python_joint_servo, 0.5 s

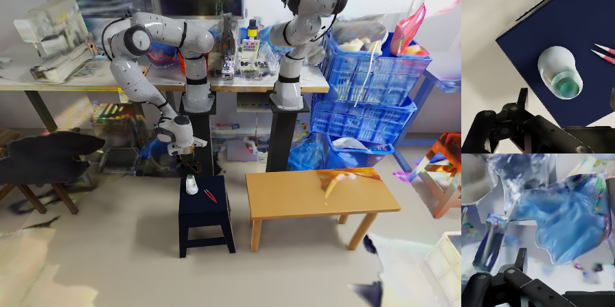R joints -5 -64 -5 -162 -2 126 -11, 343 -303 384, 47 0 -88, -1 100 0, 88. L joints 128 68 22 -125 -117 156 104, -340 303 -254, 1 0 -100, -50 -87 0, 88. Camera -1305 118 750, 74 -3 -67, -4 -100 0
right.servo_j([-0.086, -1.116, -0.094, -2.820, -0.026, 2.196, -0.186])
right.gripper.move(0.088)
left.servo_j([2.236, 1.188, 0.384, -2.178, -2.040, 2.728, 1.811])
left.gripper.move(0.088)

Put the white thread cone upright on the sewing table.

left.servo_j([2.234, 1.395, 0.366, -1.992, -2.108, 2.710, 1.802])
